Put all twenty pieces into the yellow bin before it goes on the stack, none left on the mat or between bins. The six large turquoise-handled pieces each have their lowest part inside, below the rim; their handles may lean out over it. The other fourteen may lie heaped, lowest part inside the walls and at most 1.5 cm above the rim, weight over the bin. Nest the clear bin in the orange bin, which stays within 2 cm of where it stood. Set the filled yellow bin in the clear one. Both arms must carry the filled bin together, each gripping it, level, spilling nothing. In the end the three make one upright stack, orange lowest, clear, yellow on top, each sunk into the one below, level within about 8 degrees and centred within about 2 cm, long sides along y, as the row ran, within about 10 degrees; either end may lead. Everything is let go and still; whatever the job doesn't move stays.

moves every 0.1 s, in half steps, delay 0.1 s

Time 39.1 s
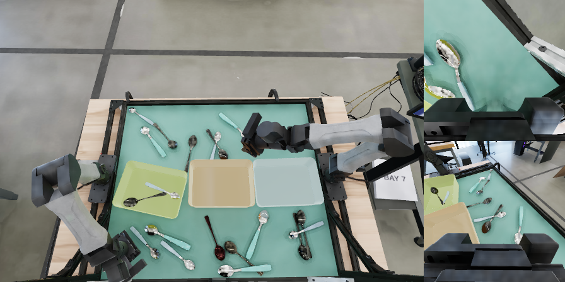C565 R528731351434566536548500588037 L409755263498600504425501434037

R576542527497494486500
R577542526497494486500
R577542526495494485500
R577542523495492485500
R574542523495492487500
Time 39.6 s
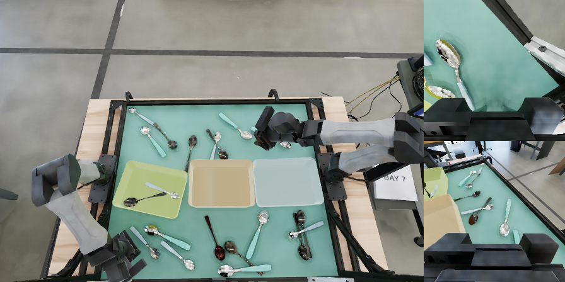C565 R541733358437568538550498587037 L409755263498600504425501434037

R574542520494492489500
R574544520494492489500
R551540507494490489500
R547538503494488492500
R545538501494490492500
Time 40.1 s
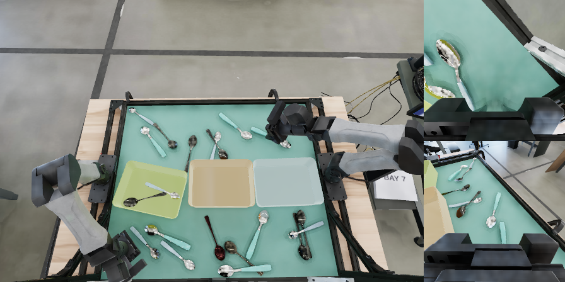C565 R552736365438569538550497586037 L409755263498600504425501434037

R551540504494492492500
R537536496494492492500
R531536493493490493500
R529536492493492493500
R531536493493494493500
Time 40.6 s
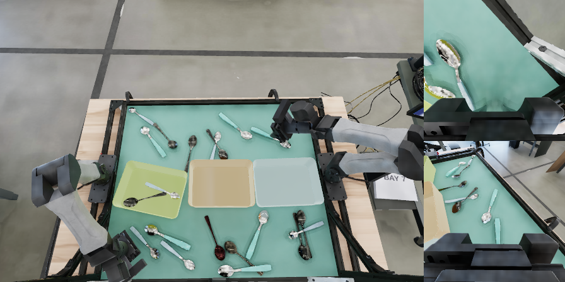C565 R558738368439569538550497587037 L409755263498600504425501434037

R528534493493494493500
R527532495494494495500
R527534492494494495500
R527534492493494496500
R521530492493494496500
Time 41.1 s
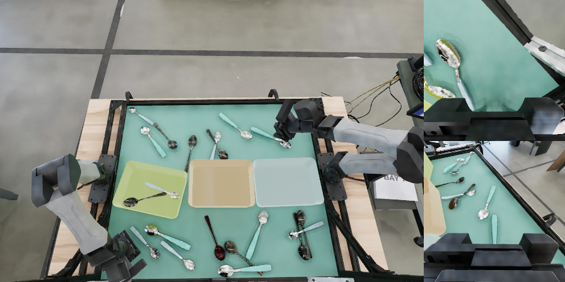C565 R562740369439570537549497587037 L409755263498600504425501434037

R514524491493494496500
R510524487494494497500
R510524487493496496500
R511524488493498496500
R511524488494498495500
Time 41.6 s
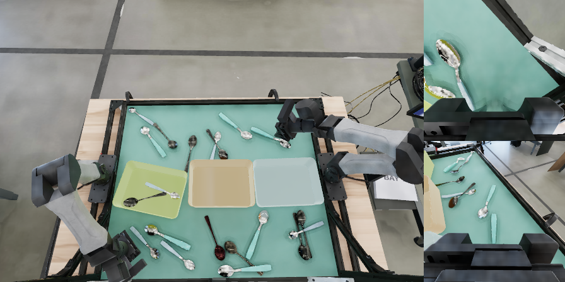C565 R563741369438570536548497588037 L409755263498600504425501434037

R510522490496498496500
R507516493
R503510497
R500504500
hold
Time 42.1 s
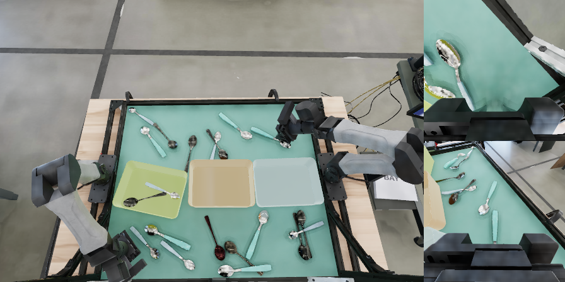C565 R564743368439572534547498588037 L409755263498600504425501434037

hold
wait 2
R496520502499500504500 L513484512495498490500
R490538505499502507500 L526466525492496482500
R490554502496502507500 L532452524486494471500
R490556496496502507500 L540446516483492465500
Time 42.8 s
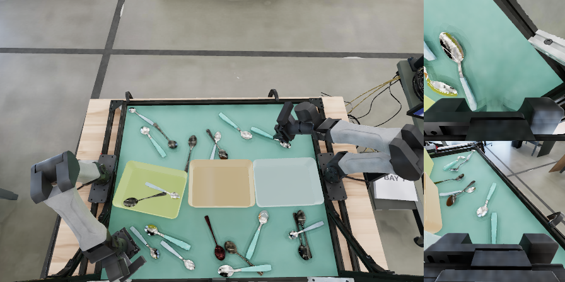C565 R562748370436568536547497588037 L410753267502600503425504434037

R493538496495502506500 L533460506486494471500
R496526493493502502500 L530464506488492472500
R494514497493502502500 L526468508486490474500
R493510499 L524464506486488474500
R493508499 L520468499488488478500
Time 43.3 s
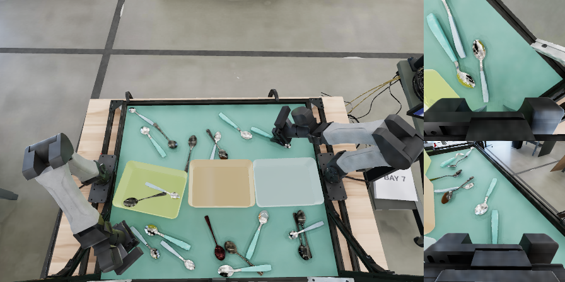C565 R561754370435568535547500588037 L414747270518598497427511432037

R496506499 L520476499490490482500
R496504499 L520480502490490485500
R496504499 L520480505490492485500
R496504496 L520478505490492485500
R494502497 L521478506490492485500
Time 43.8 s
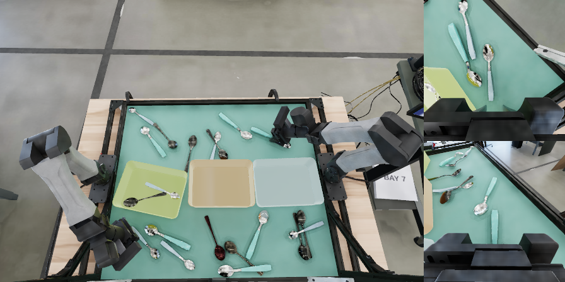C565 R560755371435568535547500588037 L416745271525597494430514430037

R497502497 L519482504490492488500
R497502497 L514484500493492490500
R497500497 L511486497493494493500
R497500497 L510486495493494493500
R497500497 L510488495494494495500
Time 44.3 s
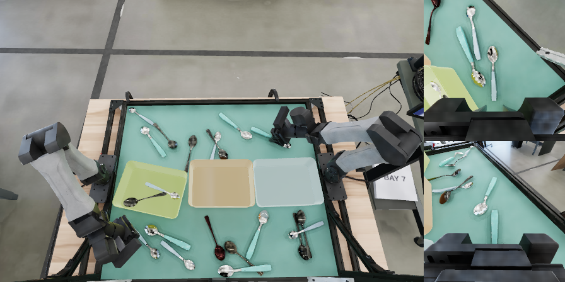C565 R560755371435568535548500588037 L417745272528596494431515429037

R497500497 L510488495494494495500
L507490496494496495500
L507492496494496497500
L503496497
hold
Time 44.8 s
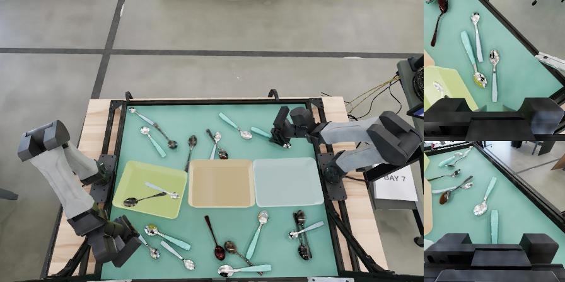C565 R560755371435568535548501588037 L418743272530595491433515427037

hold
hold
R499500499500500500464 L506518497504500501500
R499500499500500500464 L514534494506498503500
R499500499500498500478 L517550497511498505500
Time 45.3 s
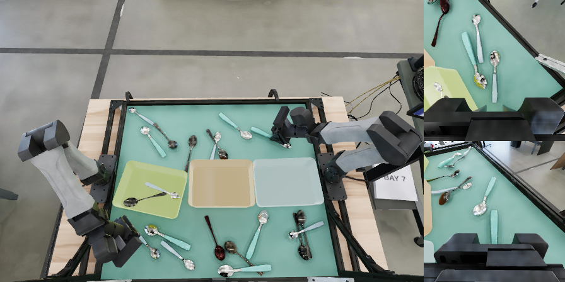C565 R560755371435568535549501587009 L420744270531595491434514426037

R499500499501498499492 L516558504514498508500
R500500500501498499492 L511546502511500505500
R500500500501498499492 L507534501509502505500
R496474499 L504524501507504504500
R490446496 L504522501507504504500
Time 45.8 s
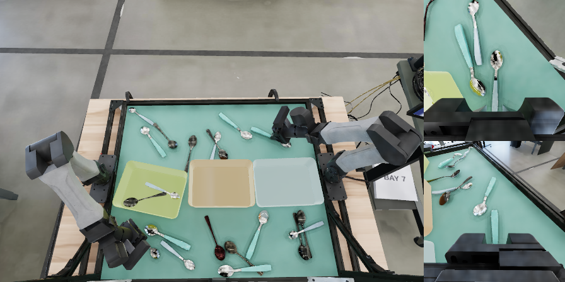C565 R560755370436569534549502587009 L422752271528596497436516425037

R479428496 L503520500506504503500
R464414512512502508492 L503518500506504503500
R458416521514506511492 L503514500506504503500
R471436522512506508492 L503512503506504503500
R479448519510508507492 L503508500
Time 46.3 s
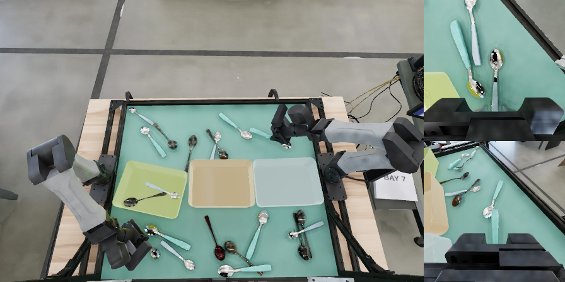C565 R557746366436571530545503589009 L422754271528596498436517425037

R481452518509508505492 L503508500
R478448515509506508492 L503508500
R477446519510506510492 L503508500
R478448518510506510492 L503506500
R479450516510506507492 L503506500
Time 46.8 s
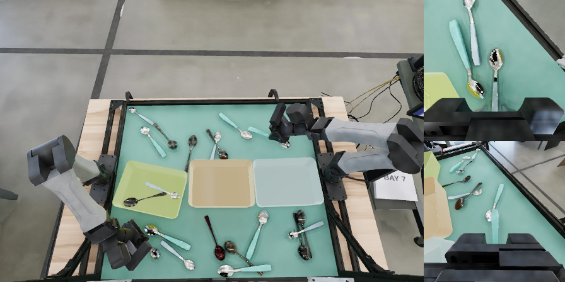C565 R555743365436571530546503589009 L422755271527596498435517426037

R479450516510506507492 L503506500
R479450519509506508492 L503506500
R484454520510506510492 L503506500
R486460520510506510492 L503506500
R489464517509506508492 L503506500
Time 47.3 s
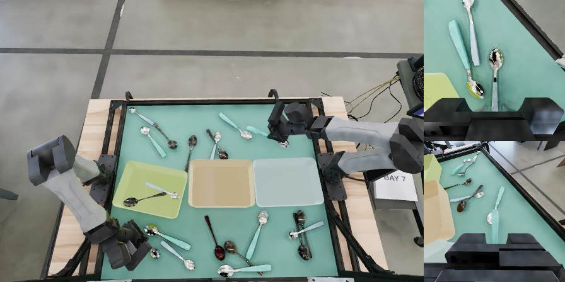C565 R553741365437571531546503589009 L422755271527596498435517426037

R489464517509504508492 L503506500
R489464517509504508492 L503506500
R489464517509504508492 L503506500
R491470516509504505492 L503506500
R495482511506504503492 L503506500
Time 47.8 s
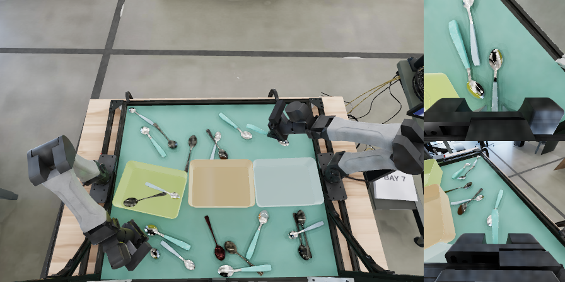C565 R552738366435568534547501588009 L422755271527596498435517426037

R499494504 L503506500
L503506500
L503506500
L503506500
L503506500
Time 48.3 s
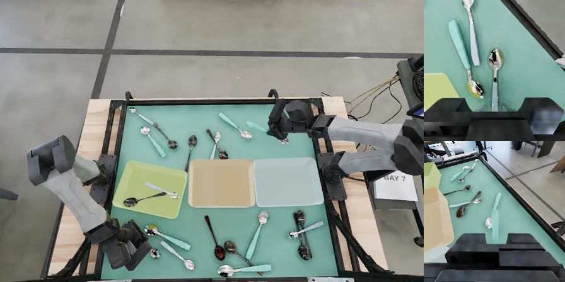C565 R552737367436568535548500587009 L422755271527596498435517426037

R478488491 L503506500501502501463
R460478481 L503504500501500501463
R443474476 L503502503503500500479
R441482478 L503502500503500500489
R447496478496506496492 L501502501503500500489
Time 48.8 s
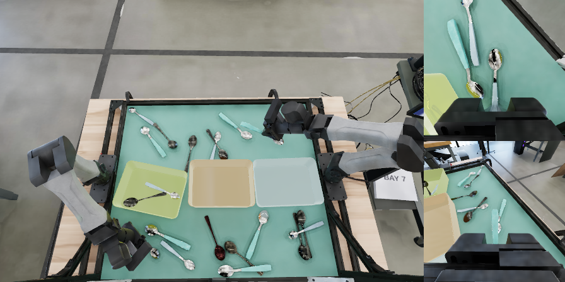C565 R544731363433566534546500589009 L422755270527596498435517426012

R447500478497506494492 L503502500501500499489
R446498479498506496492 L502472507
R443498479498506496492 L502444513
R443500479498506496492 L506422520
R443500479500506494492 L516408512490502493490
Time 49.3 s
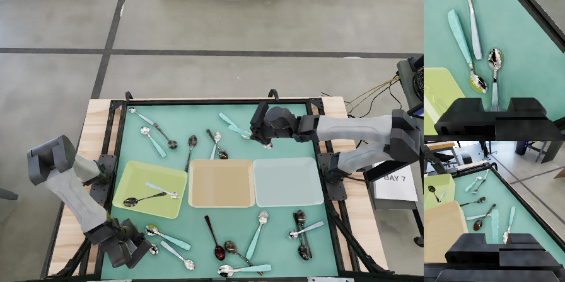C565 R530727357433566534545500589009 L420751276523597505434519427012

R443502479501506496492 L522406512486502492490
R443500479501504496492 L518412519487504493490
R443502479 L512440511490504496490
R443502479501504496492 L508462494490504496490
R440502479 L504478487491504497490
